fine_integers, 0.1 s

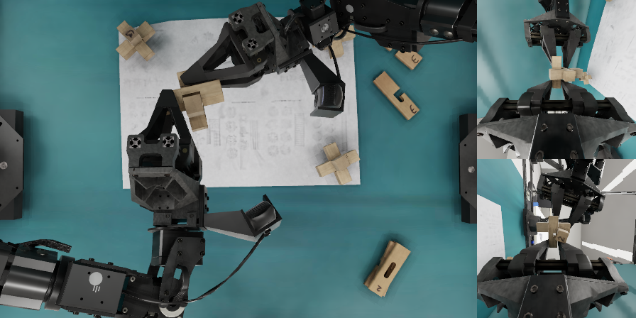R 101 60 232, -49 87 0, 1 0 100, 18. L 65 82 251, 96 1 -27, -27 -5 -96, 19. Camera -4 6 698, 2 0 -100, 1 -100 0
10090,5994,23221,4914,-19282,-19287,1850,6480,8241,25141,-14578,13694,-10856,1852

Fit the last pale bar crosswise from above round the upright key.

9623,6007,23129,5065,-19266,-19189,0,6803,8486,24749,-13916,13364,-10804,0
